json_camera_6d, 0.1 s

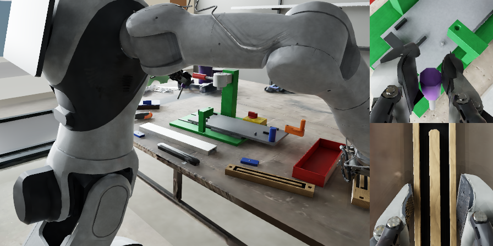R 500 157 772, 34 52 79, 85 20 -49, 41. L 11 -168 1117, 82 51 28, 9 36 -93, 19. Camera 445, 0 -93 -36
{"right": {"position": [0.500, 0.157, 0.772], "rotation": [0.411, -0.832, 0.373, 0.847, 0.196, -0.494], "gripper": 0.041}, "left": {"position": [0.011, -0.168, 1.117], "rotation": [0.572, -0.782, -0.249, 0.088, 0.360, -0.929], "gripper": 0.019}}

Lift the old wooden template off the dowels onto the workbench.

{"right": {"position": [0.499, 0.161, 0.773], "rotation": [0.405, -0.833, 0.377, 0.852, 0.193, -0.487], "gripper": 0.058}, "left": {"position": [0.011, -0.168, 1.116], "rotation": [0.571, -0.782, -0.249, 0.088, 0.360, -0.929], "gripper": 0.014}}
